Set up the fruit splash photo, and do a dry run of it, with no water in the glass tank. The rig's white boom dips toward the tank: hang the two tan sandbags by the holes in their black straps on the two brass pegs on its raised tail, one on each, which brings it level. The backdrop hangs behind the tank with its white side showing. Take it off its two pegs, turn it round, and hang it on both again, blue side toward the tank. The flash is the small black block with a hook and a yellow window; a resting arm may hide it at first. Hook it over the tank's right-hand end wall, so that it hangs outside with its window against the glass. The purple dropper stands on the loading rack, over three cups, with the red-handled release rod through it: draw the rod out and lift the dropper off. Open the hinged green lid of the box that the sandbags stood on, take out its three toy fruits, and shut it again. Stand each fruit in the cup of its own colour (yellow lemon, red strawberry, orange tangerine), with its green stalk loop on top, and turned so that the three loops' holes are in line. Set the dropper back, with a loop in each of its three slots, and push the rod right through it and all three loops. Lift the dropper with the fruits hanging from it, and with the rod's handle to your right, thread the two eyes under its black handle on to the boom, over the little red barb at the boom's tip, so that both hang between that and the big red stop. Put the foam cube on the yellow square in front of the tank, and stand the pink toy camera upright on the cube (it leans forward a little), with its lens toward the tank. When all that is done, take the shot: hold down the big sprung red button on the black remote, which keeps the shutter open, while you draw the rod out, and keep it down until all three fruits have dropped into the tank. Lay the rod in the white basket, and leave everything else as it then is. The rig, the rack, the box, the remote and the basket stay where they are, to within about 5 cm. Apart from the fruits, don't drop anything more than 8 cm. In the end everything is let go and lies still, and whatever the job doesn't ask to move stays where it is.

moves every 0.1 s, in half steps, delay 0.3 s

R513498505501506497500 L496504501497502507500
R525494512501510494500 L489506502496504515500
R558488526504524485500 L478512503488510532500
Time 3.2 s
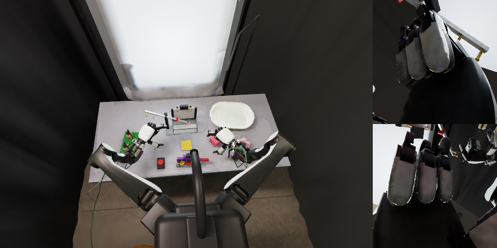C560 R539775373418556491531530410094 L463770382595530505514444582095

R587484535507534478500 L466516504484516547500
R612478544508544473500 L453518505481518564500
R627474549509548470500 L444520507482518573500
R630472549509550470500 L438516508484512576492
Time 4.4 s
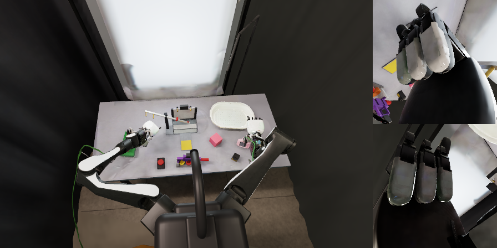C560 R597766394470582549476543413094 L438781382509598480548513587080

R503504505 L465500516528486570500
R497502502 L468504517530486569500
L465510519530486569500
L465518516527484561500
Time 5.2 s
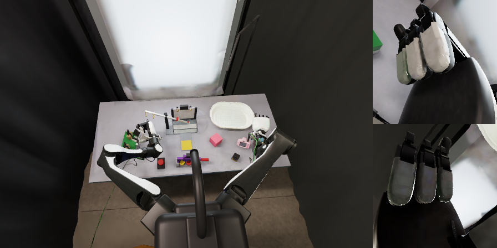C560 R606764397479582554469547417094 L417777391423563508514504599072

L500508500
hold
hold
hold
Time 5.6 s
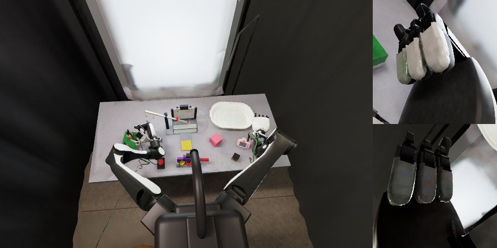C560 R606765398479581554469547417094 L415780392414551509510500599072

hold
L493502500
L488506501
L478512500
L468518500
L463518499
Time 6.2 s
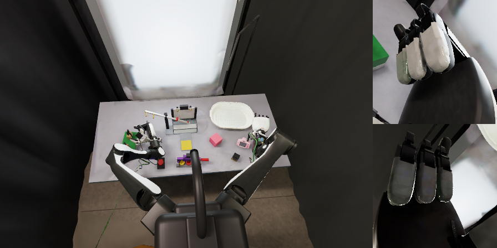C560 R606765398479581554469547417094 L414781392414550509510499599072

L461518500
L470512501
L478508500
L491502501500500500460
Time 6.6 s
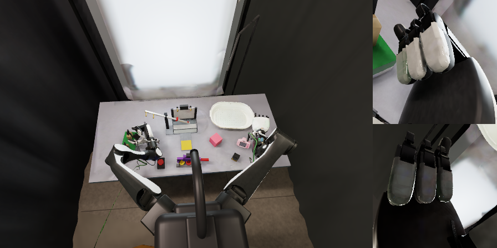C560 R606765398479581554469547417094 L409784392414551509510500599072

L496500501500500500460
L498500501500502500460
L498500501500502500460
L498500501500500500465
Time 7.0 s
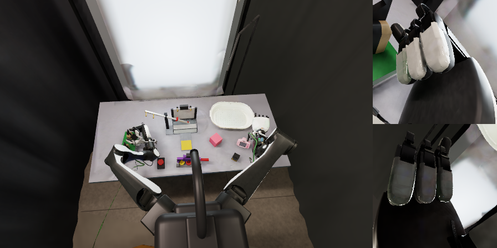C560 R606765398479581554469547417094 L406786391414550509510500599052

L498500501500500500465
L500500500500500500465
L500488500
L500476500
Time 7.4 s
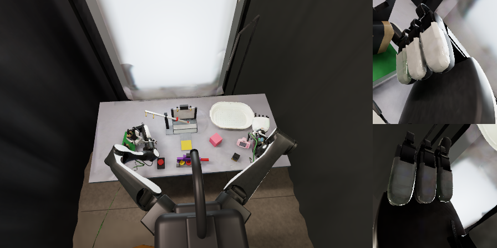C560 R606765398479581554469547417094 L406786392414550509511500599039

L498452501
L496428505
L493432504
L489446502
L491468501
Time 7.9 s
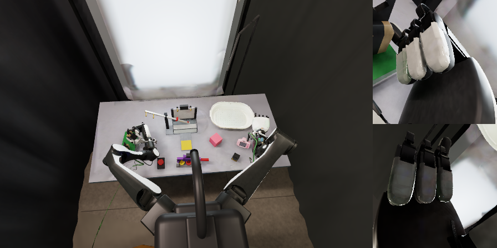C560 R606765398479581554469547417094 L407782391415551509511501599039

L496482501
L498490501
L498492501
L498492501
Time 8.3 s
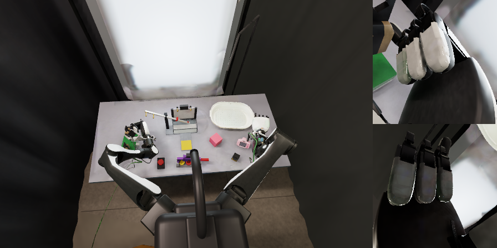C560 R606765398479581554469547417094 L406775391415551509510500599039

L498492501
L499492503
L498492501
L498494501
L498494501
L498494501
L498494501
L498494501
L498496501
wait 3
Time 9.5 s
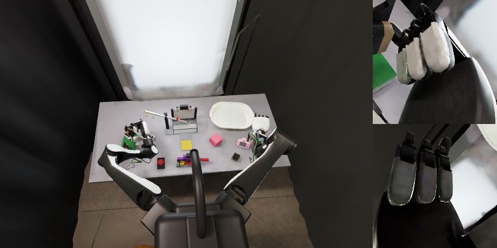C560 R606765398479581554469547417094 L406774391414551509511500599039

L504490499494506502490
L507482500487510502490
L522470500475522502490
L532460497466532504490
L550454495459544504490
L559452491453552503490
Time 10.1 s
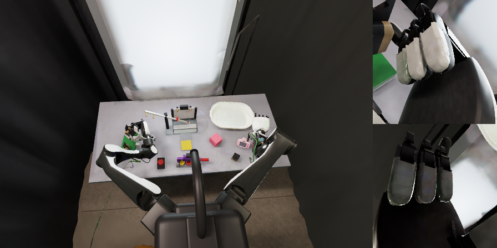C560 R606765398479581554469547417094 L407772392414550511516507598039

L567454488455558502490
L568458486460560498490
L564466483473560496490
L561472483482558491490
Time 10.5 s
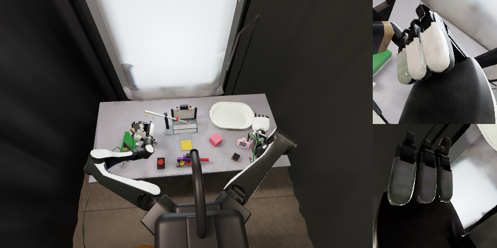C560 R606765398479581554469547417094 L419765391417550524546538581039

L556478483492558496490
L554484483497552488490
L551488490510554493490
L549494493519554492490
